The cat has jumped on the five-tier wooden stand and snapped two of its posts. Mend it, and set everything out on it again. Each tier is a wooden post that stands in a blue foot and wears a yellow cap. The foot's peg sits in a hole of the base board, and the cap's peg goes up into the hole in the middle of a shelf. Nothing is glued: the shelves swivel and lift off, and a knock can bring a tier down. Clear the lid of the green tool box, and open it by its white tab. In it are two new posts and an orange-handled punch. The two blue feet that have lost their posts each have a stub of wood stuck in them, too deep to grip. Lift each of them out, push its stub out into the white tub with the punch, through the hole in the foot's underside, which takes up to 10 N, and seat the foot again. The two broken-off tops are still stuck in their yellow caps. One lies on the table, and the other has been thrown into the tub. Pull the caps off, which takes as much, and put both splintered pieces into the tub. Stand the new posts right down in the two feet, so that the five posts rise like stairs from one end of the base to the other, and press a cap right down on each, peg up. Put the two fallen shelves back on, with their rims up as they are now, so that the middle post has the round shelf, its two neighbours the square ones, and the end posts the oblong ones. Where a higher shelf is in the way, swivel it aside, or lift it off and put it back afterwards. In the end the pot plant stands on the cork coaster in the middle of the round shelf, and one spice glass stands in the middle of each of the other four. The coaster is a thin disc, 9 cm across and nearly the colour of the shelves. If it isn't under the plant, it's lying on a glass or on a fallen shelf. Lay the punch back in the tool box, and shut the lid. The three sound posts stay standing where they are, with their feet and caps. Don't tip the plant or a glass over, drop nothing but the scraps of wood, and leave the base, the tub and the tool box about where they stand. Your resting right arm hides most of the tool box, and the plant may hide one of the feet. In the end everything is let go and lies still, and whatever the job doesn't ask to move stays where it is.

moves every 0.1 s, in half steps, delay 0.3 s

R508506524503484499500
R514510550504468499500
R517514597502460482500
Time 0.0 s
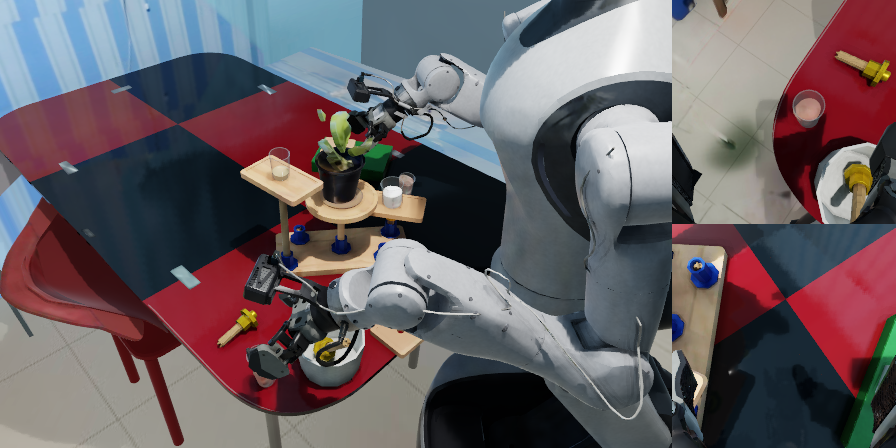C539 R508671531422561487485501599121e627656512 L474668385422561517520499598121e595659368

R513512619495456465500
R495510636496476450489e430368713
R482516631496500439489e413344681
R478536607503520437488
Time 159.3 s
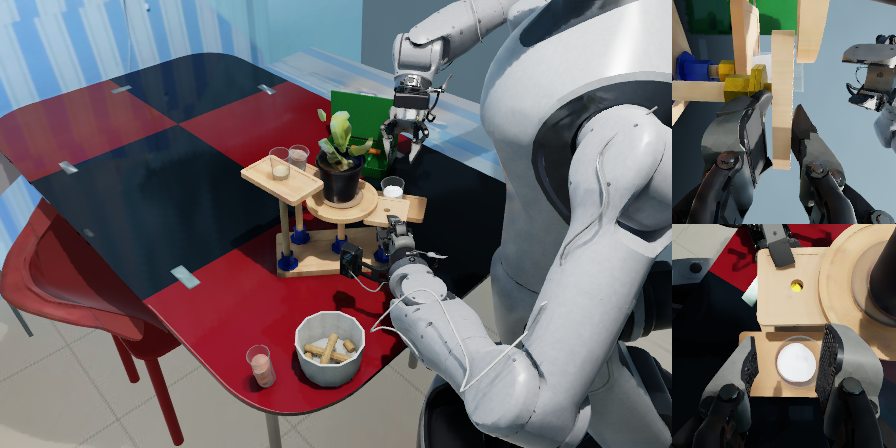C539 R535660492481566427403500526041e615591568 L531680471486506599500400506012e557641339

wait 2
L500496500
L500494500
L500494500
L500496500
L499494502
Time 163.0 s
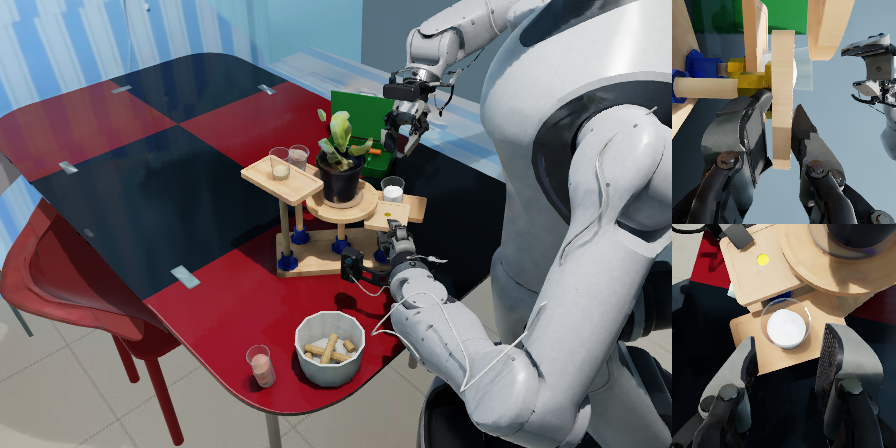C539 R534660504464569437420512558041e626585563 L531682470487506599500400506013e558641340

R520506589488564481500 L503500478
R521506590485562482500 L506498458
R523506599480564485500 L504498429495500507500
R526506602477564488500 L503496414492500516500
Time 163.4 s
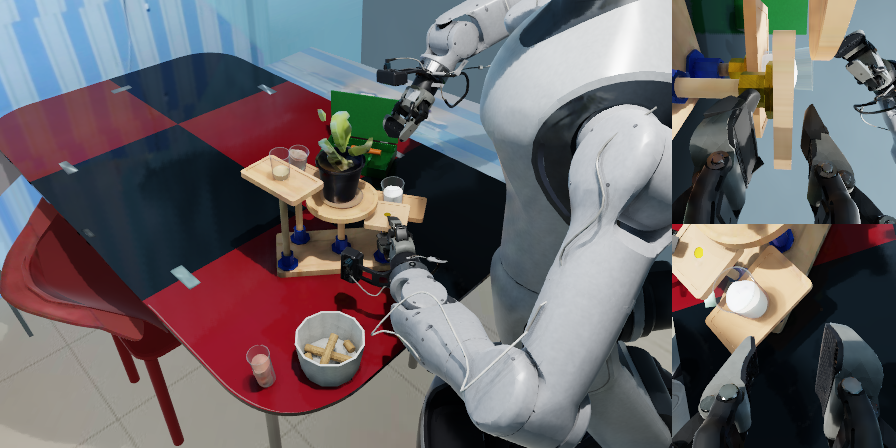C539 R535661521449572453456525586041e636577556 L531682470487506599500400506027e558641339

R531510611473562493495e515472476 L474492398482498532500
R534512614470560496495e508474484 L450488389476496545500
R542518621466558499494 L424480391475496548510e526434439
R544518623463556504500 L416480394475496548510e526442450
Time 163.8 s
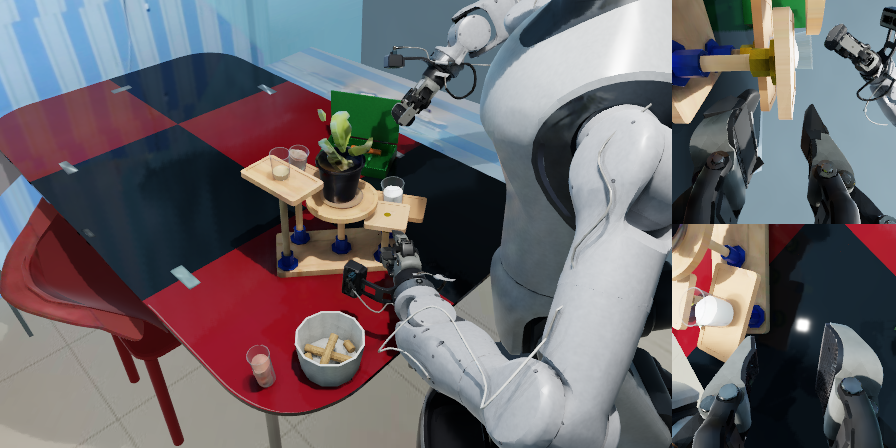C539 R538661540438571466499543590040e642572550 L532682456487509599509401510027e561634330

R545522630460552511500 L411480397477494547523
R547526633459548515500 L413482397475494546518
R542532633455544520500e470550543 L411490397475494546526
R537534631453540524500e461572550 L412496393473494546517
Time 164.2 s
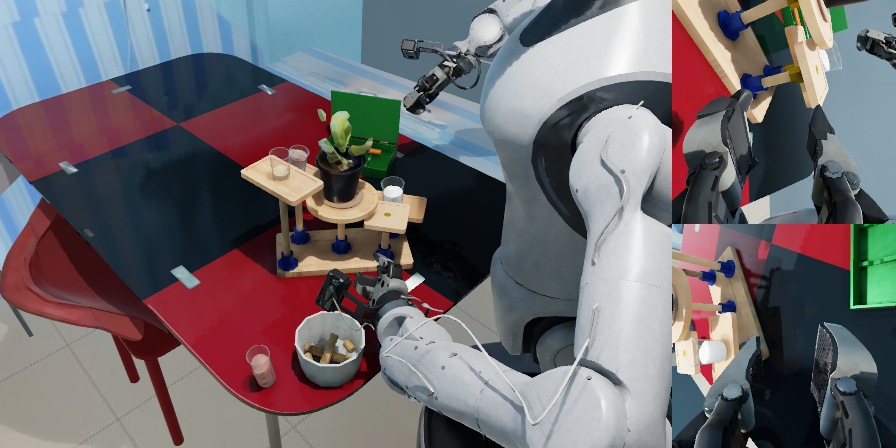C539 R545663563425561476530565570034e643571549 L518679434480521596540413527038e565622318

R521542622455532527500 L412508393474494544512
R505542614455528533500 L414512394474494544500
R476542593454522535500e456656523 L413528397475494542500
R454536582453518538500e454680499 L413538404475496540500
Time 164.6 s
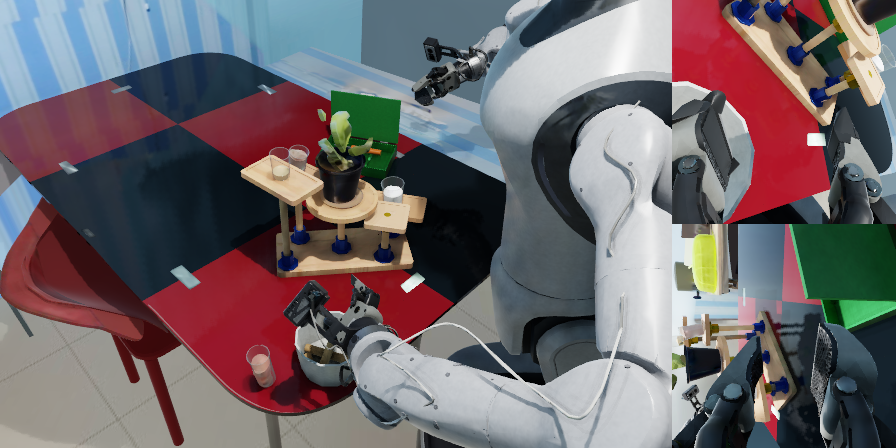C539 R553667590410540484533589532034e638583556 L502678414469529591564436542067e567613313

R429524562453518543500e444676485 L417554422479496537500
R413520550453516545500e423672477 L424564439479496535500e483556530
R405516530456514542500e416650475 L444560466484498526500e487556531
R402512519459512539500e412626473 L460550482492498518500
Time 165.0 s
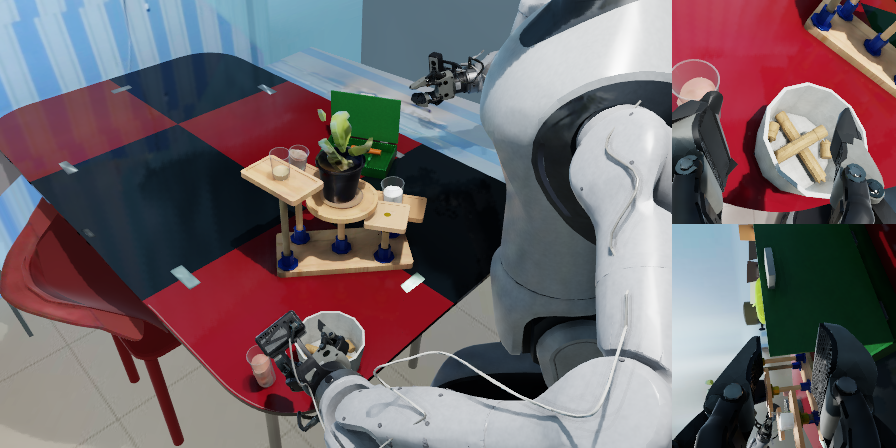C539 R552675605402519489519598503034e630606560 L485685394457534584578466553069e567613314

R427504508474508527500e436578482 L479526493497498509500
R463498502491504514500 L491508497
R492500499 L496498499
L496498499
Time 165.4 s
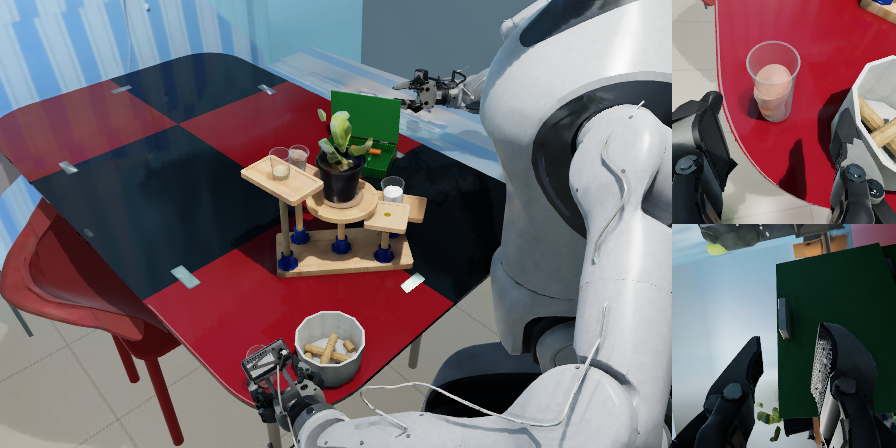C539 R539678611400497494498598478034e620628557 L475696388451534580582485556069e564622319

L496498499
L496498499
hold
hold
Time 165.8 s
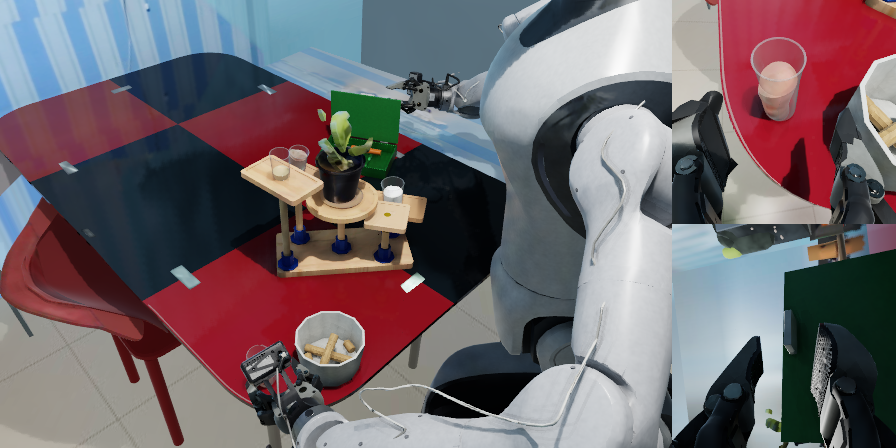C539 R536678611400493496495597476034e617631556 L475696388450534580581486556069e563623320

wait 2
R491494490514496496500 L491506514498500499494
R481488481526492492500 L484512526497502501494
R471480473531486490500 L482512534499502502492
R470478470534486488500 L482512528499500502495
R468484476522490493500 L485512524
R466494477508494496500e503492503 L488512521
R465498484e499510496 L491510520
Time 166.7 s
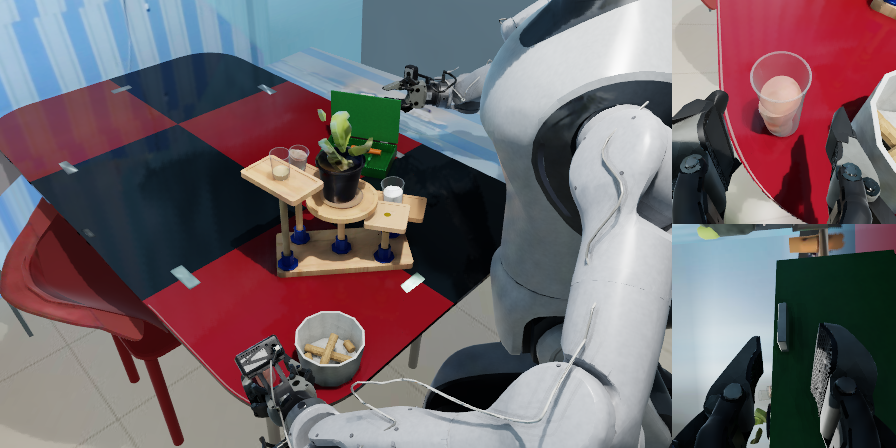C539 R532676607400500490501600494034e619626558 L472698392450534580582487556062e561626323

R465492490 L491510520
R473494493 L493508514
R479498493 L496506511
R487498493 L499506504
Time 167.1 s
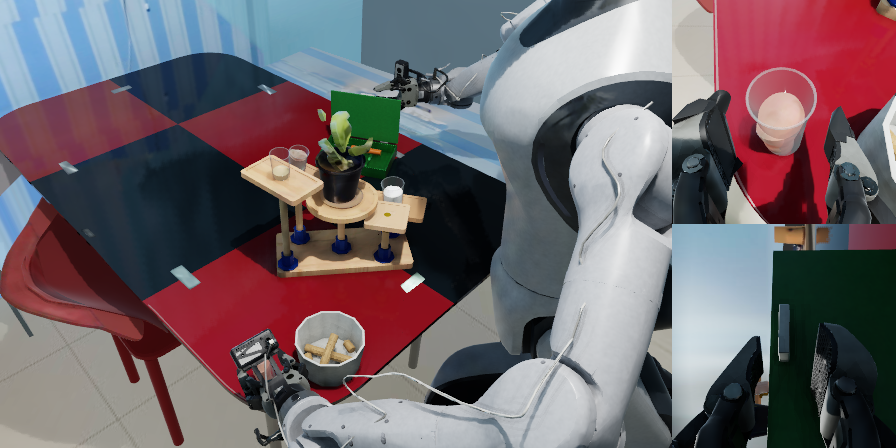C539 R526675604401504487504600502034e620622559 L469700397450534580581487557060e559628326

R493498495 L501504503
R496498499500498500466 L502502501498502499465
R498498499500498500466 L502502501500502500465
R498498499500500500478 L502500501500502500477
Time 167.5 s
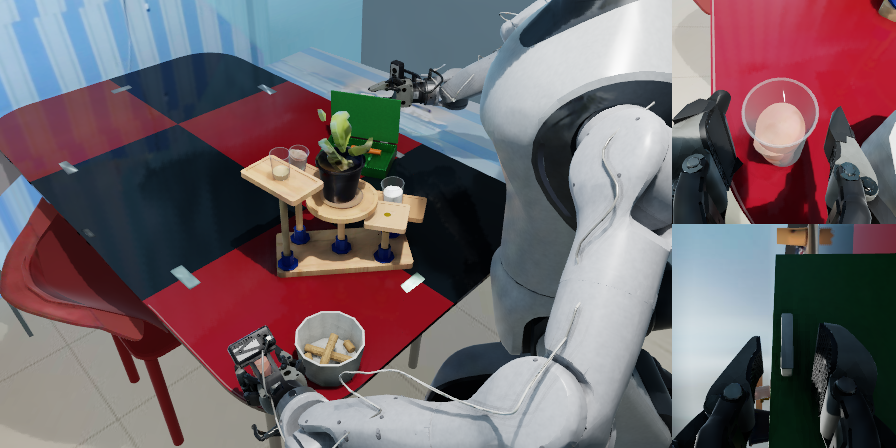C539 R523675603401503487503600501034e619623560 L468701398450534580581487557060e557629327

R498500499500500500492e504508495 L502502501501500498494
R498500499500500500492e504508495
R499498502499500502492
hold
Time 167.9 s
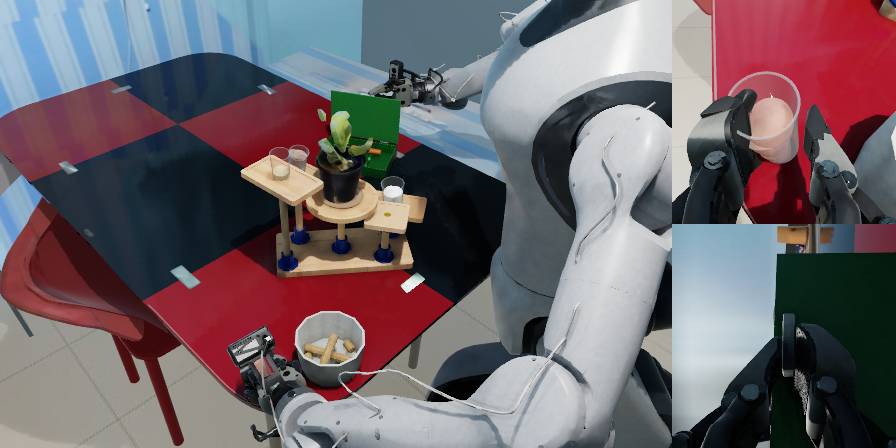C539 R523675603401503486503600502009e619623560 L468701398450534580582488556030e557629327

L502502501500500500506
hold
hold
R495498483515500495492 L502476501500500500504
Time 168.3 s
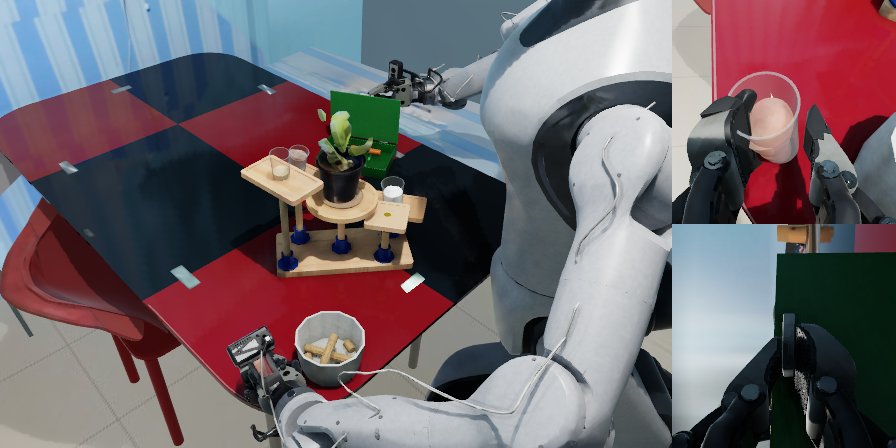C539 R523675603401503486503600502009e619624559 L468701398450534580582487556030e557629327

R490498469527500490492 L502452501
R486500449534496487492 L505414517499506502500
R484504443539496484492e535452502 L508390532501510504500
R485508440540496482492e541468493 L529390563502514507500
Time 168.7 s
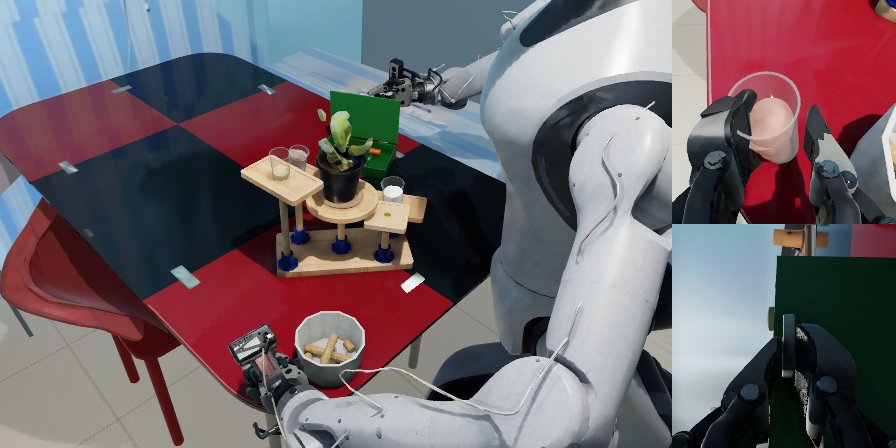C539 R522674602401506488505600508009e621621560 L469699399451535580582487556030e558628326

R488510445539500486492 L550408581502514507500
R489516445539498486492 L573428595502516505500
R489518445539498486492 L581440594502514505500
R489522447539498486492 L590454593501514503500e518508496
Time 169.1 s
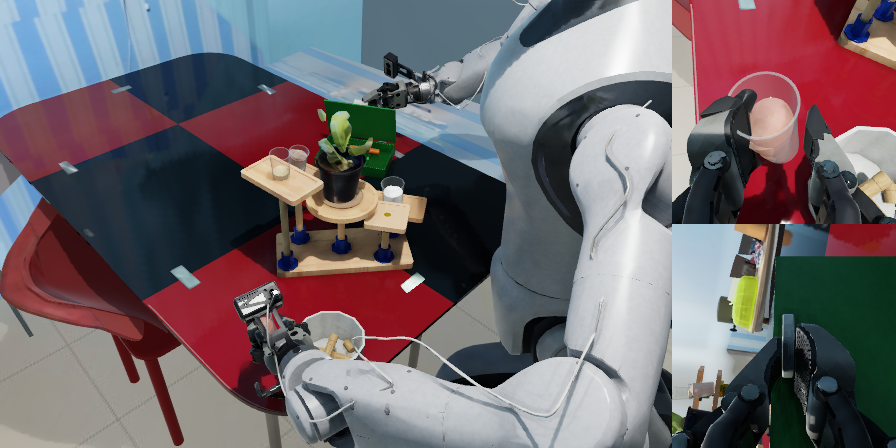C539 R518675592402519491514592537009e627612560 L474682407456535583586488550030e560620320

R488524449536496487492 L596462595501516503500e516516502
R487526451534496487492 L592460594503514503500
R486528450534496487492 L594458594503514503500
R486528450534494488492 L599462594501514503500
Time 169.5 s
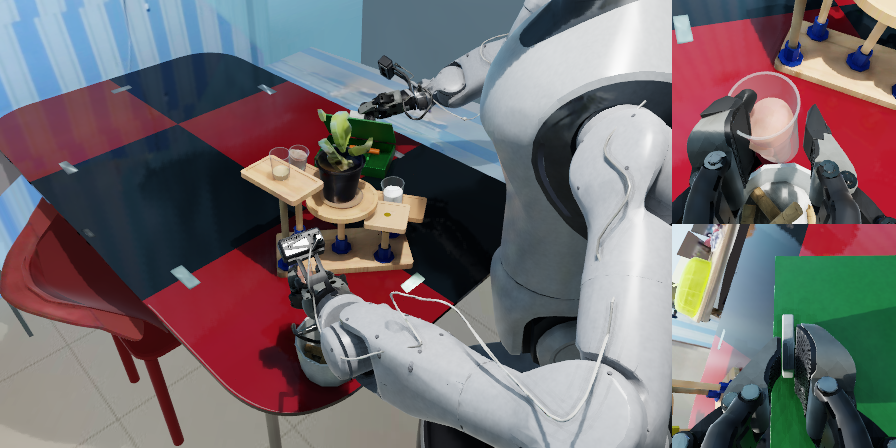C539 R515679583405530498522575562009e631609559 L491672426465535587591490541030e563619318

R484530450533492490492 L600460596501514503500
R484532450535492491492 L597460598503514503500
R482534447536492489492 L597458598503514503500e494554540
R482536449536492489492 L584468599503514503500e491562556
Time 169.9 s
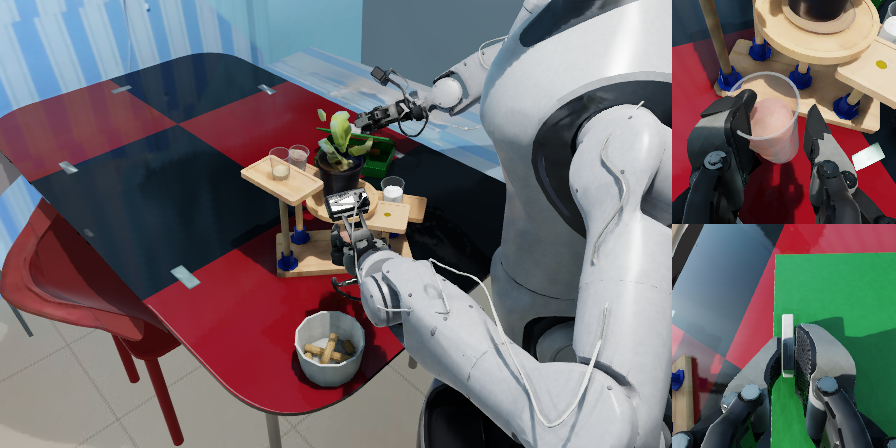C539 R513685576408538506528554579009e630608560 L510666444472534590594492533030e563624320

R482536449535492491492 L571472601505512504500
R485530457528492493492 L535490582504508501500
R487524464524492493492e450500516 L508500567
R488520473519494494492e459504513 L486510546
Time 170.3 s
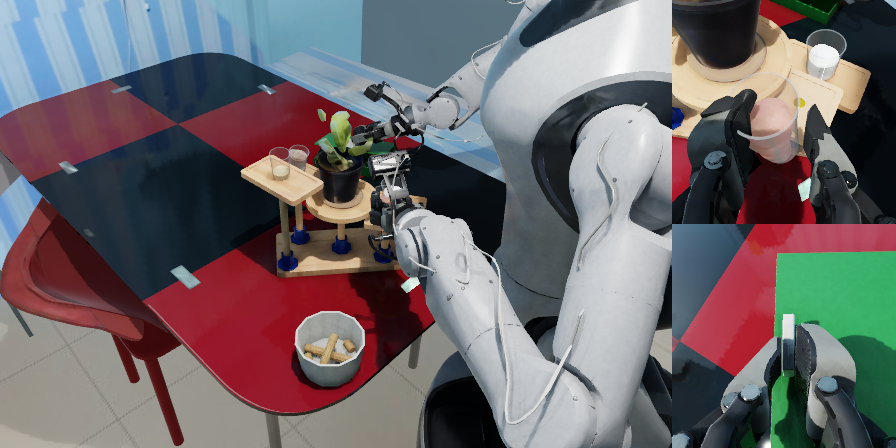C539 R512693570411543516530528591009e624609563 L528660464480534592597495523030e561633329

R489520477518496496492 L489508537
R491518482518496498492 L491504520
R492516487516498497492 L493498508
R493508489509498499492 L494496500
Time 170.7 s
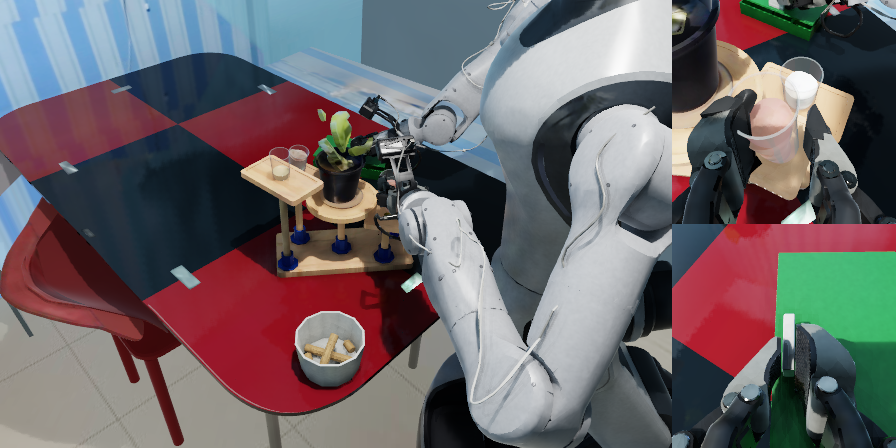C539 R510698566413545522529509595009e616610565 L531661476483533593598494520030e558640339

R494502492 L496496501
R499502496 L496498501
R501502496 L496496501
R501502496 L496496501
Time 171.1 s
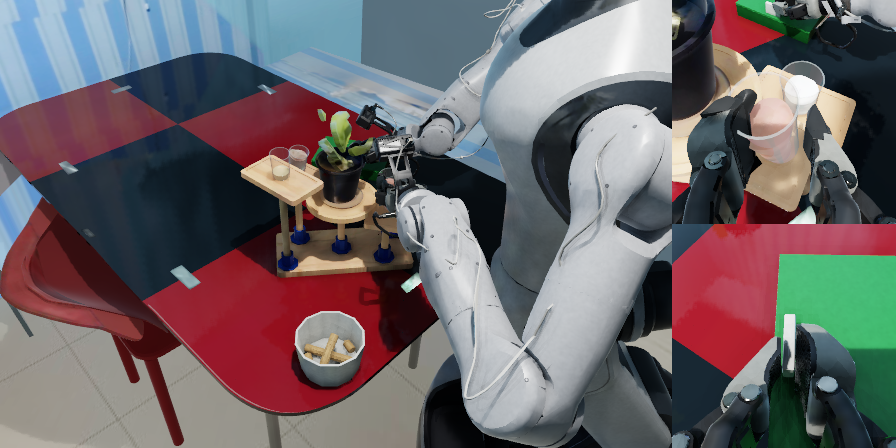C539 R509700564414544525528500596009e615614565 L530662478483533593598494520030e557642341

R501502496 L497498501
R501502496
R501502496
R501502496
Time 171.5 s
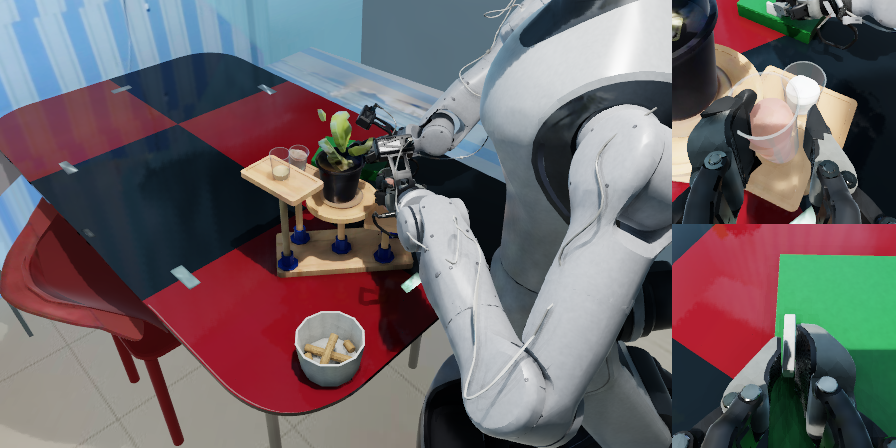C539 R509700564413543525528500596009e615614565 L530661478482533593598495520030e557642341

R501502496
R501502496
R501502496
R501502496
R501502496500500500524 L498512499
R501502496500500500524 L496524499
R501502498498500499520 L501526498
R501502503501500498505 L504520499
R505490504 L504516501
R508478503 L504514501
R506468496 L504510501
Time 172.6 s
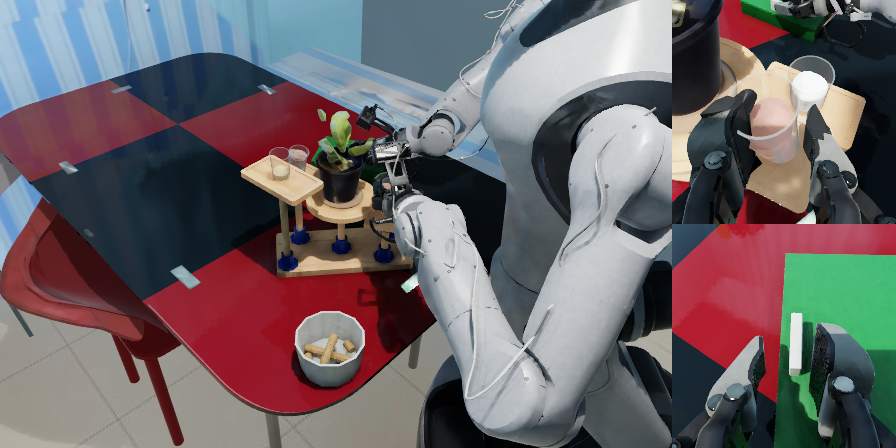C539 R509700563413543524527501596031e615613565 L529665477481532593598495521030e557642341

R504464495 L506504500
R506462494 L506502500498502499526
R506458496 L506502500498502499526
R508456496 L504500499500502500519
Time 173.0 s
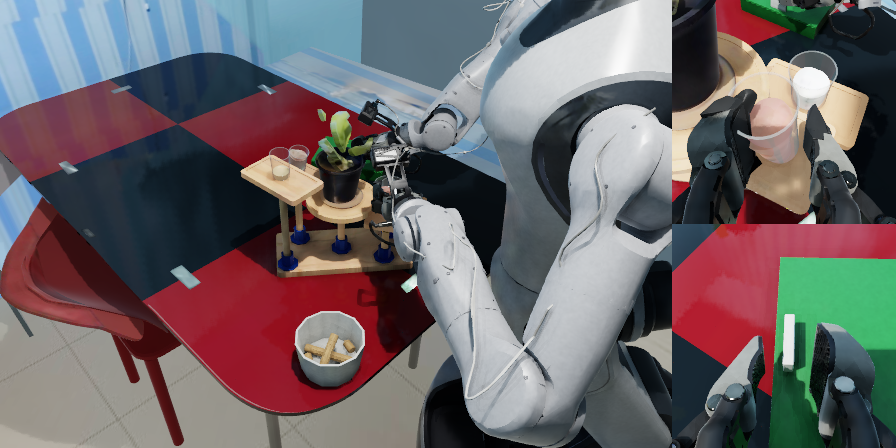C539 R511697564414544525528500596031e614608566 L528666478481532593598495521030e558642341

R509452499
R507456498 L505494480
R504462499 L508488460
R502478501 L508482448
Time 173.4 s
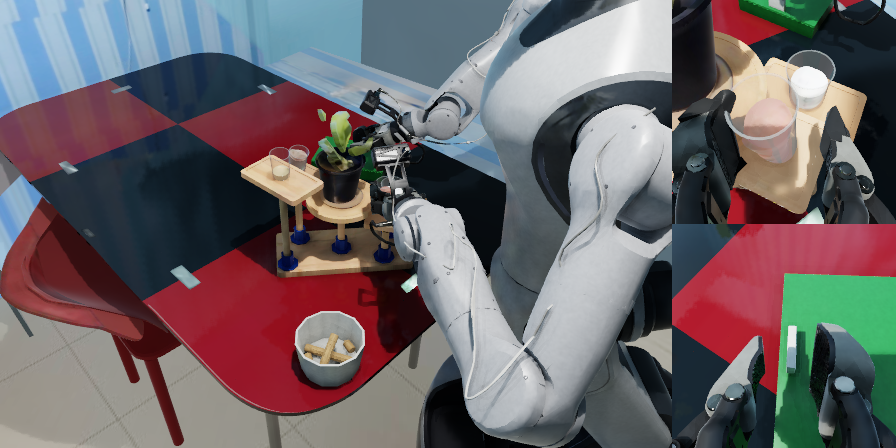C539 R512689563414545524527500596031e619604566 L529666478482532593598495521055e558642341

R498488499 L508480446
R496494499 L508476446
R496494499 L509472444
R496496499 L506470447
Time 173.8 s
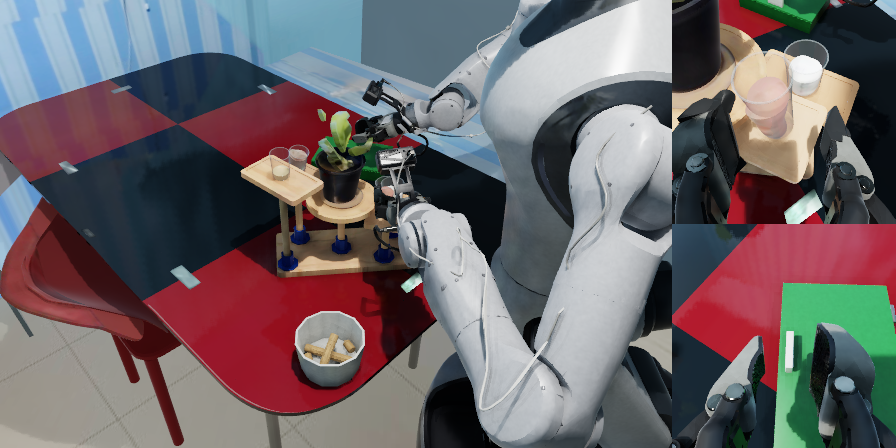C539 R513684563414545525527500596031e624602564 L531664470483532593598495520055e560638334

R496496499 L506470451
R498496499 L504482472e519482477
L501494490e513498494
hold
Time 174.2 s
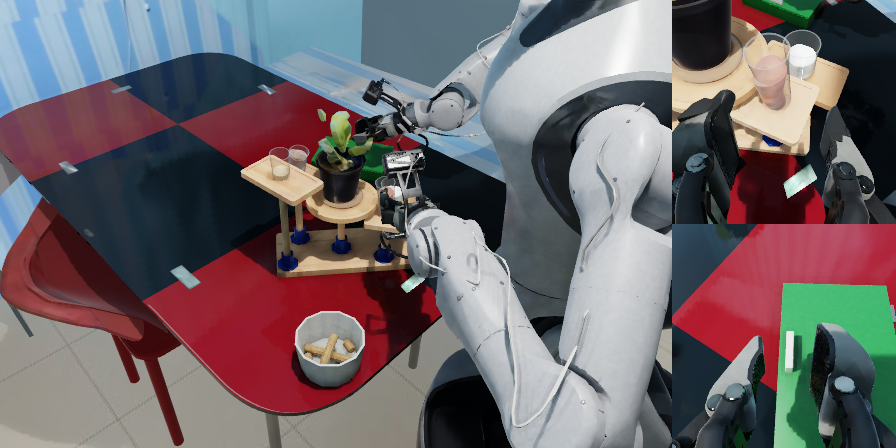C539 R513684563414545525527500596031e625602564 L533658460483532593598494520055e564631325

hold
hold
hold
hold
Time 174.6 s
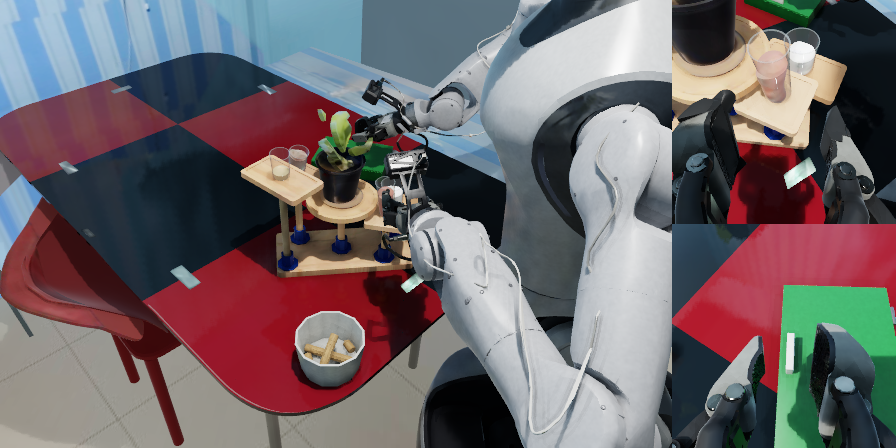C539 R513683563414544524527500596031e625602564 L533657457482533593598494520055e566629323

hold
hold
hold
hold
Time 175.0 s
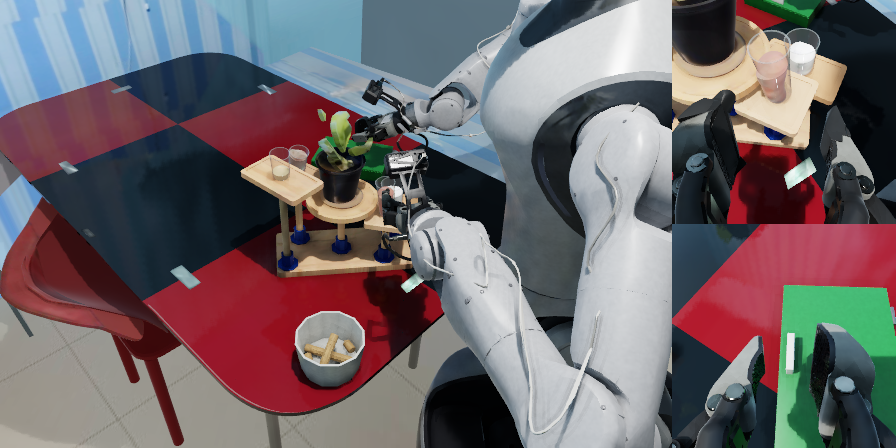C539 R513683563414544524527500596031e625602564 L533657457482533593598495520055e566629323

hold
hold
hold
hold
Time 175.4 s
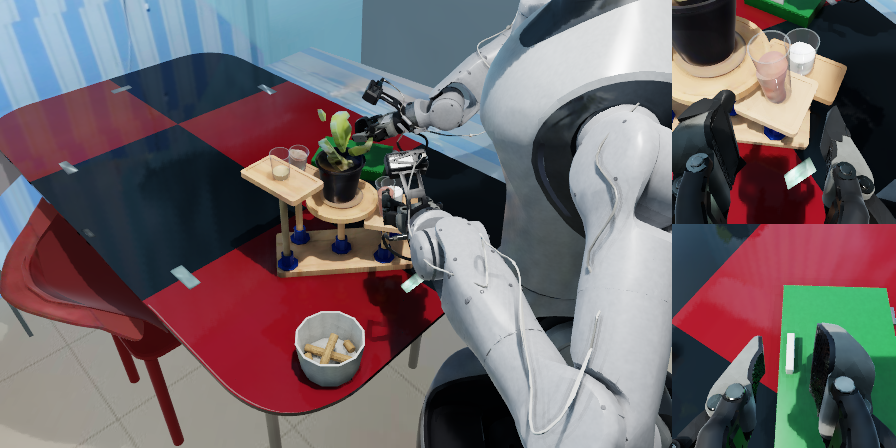C539 R513683563414544524527500596032e625602564 L533657457482532593598495520055e566629323

done
